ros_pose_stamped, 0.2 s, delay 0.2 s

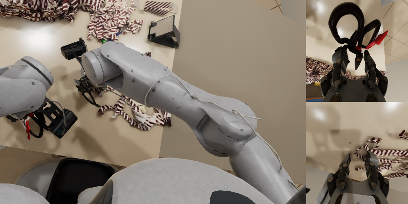R 342 134 19, 0 1 -100, 64 -76 -1, 45. L 221 289 81, 0 0 -100, -90 43 0, 43. Camera 105 224 861, 26 -33 -91, 15 -91 38
right_pose: {position: {x: 0.3418, y: 0.1341, z: 0.0187}, orientation: {x: -0.939, y: -0.343, z: -0.003, w: 0.006}}
right_gripper: {position: 0.0452}
left_pose: {position: {x: 0.2206, y: 0.2886, z: 0.0814}, orientation: {x: -0.532, y: 0.847, z: 0.002, w: 0.001}}
left_gripper: {position: 0.0428}

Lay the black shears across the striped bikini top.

right_pose: {position: {x: 0.3447, y: 0.1224, z: 0.0654}, orientation: {x: -0.939, y: -0.343, z: -0.002, w: 0.007}}
right_gripper: {position: 0.0459}
left_pose: {position: {x: 0.2207, y: 0.2886, z: 0.0816}, orientation: {x: -0.532, y: 0.847, z: 0.002, w: 0.002}}
left_gripper: {position: 0.0000}
